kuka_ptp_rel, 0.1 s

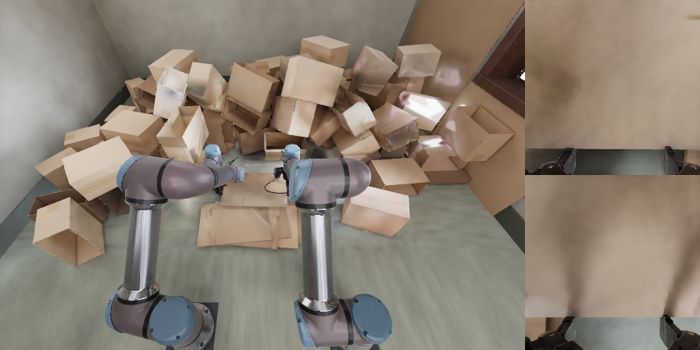R joints 92 -45 89 -134 -90 96, 676 -125 36, 0 -1 -100, 100 -6 0, 87. L joints 78 -44 89 -134 -90 -98, 695 272 32, 0 1 -100, -100 5 0, 88. Camera -100 6 1046, 66 2 -75, -1 -100 -3

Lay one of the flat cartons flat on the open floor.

R: PTP_REL {A1 -0.29, A2 0.38, A3 -0.79, A4 0.41, A5 0.00, A6 -0.30}
L: PTP_REL {A1 -0.19, A2 0.50, A3 -1.01, A4 0.51, A5 0.00, A6 -0.19}
